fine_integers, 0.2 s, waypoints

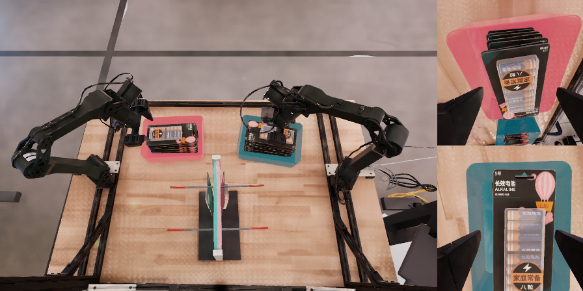R 164 -183 149, 6 28 -96, 98 -19 0, 79. L 166 277 145, 9 -37 -93, 99 -4 11, 79. Camera -312 -7 1026, 42 2 -91, 1 -100 -1
16365,-18315,14858,-22661,-18778,-3324,7922,16622,27738,14465,20288,19171,-2701,7890

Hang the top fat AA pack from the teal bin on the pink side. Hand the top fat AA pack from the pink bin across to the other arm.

16600,-18440,14786,-22788,-18829,-3142,7980,16923,27930,14365,20107,19743,-2896,7942
